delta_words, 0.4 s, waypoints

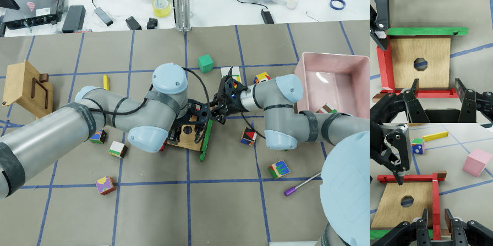R 49 737 382, -68 71 18, 25 0 97, 35. L -49 726 296, 1 100 0, -25 0 -97, 66. Camera 801, -4 91 41, 100 4 0

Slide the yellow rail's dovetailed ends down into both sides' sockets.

R right 8 up 9 near 2 tipaway 0 open 1 L left 8 up 19 away 7 tipaway 0 close 1
